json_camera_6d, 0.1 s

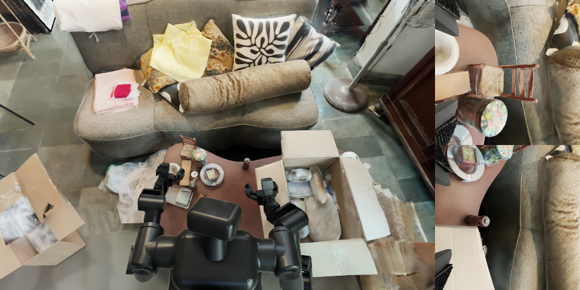R 206 188 1216, -12 -40 91, 98 -17 6, 82. L -258 126 1385, 14 -44 89, 98 18 -6, 82. Camera 1491, 0 -45 -89
{"right": {"position": [0.206, 0.188, 1.216], "rotation": [-0.128, -0.901, -0.415, 0.985, -0.166, 0.056], "gripper": 0.082}, "left": {"position": [-0.258, 0.126, 1.385], "rotation": [0.130, -0.882, -0.452, 0.982, 0.178, -0.064], "gripper": 0.082}}

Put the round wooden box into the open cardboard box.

{"right": {"position": [0.177, 0.208, 1.223], "rotation": [-0.172, -0.913, -0.370, 0.974, -0.213, 0.072], "gripper": 0.082}, "left": {"position": [-0.280, 0.127, 1.379], "rotation": [0.130, -0.882, -0.453, 0.982, 0.177, -0.063], "gripper": 0.082}}
